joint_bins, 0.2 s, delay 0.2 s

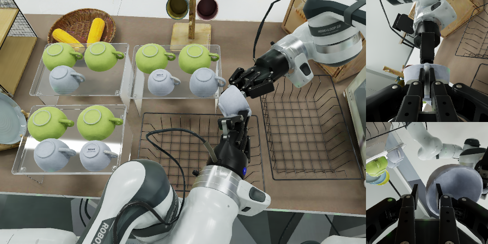R joints -22 12 29 -115 62 72 81, 385 -72 274, -63 77 -11, -70 -50 51, 29. L joints 2 -62 -64 -150 10 175 -7, 300 -94 319, 92 -30 -24, -35 -42 -84, 8. Camera -8 4 855, 47 6 -88, 6 -100 -3

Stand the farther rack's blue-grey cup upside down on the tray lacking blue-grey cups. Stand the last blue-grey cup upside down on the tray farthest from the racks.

126 131 126 133 125 125 129 88 127 128 129 127 128 128 128 1
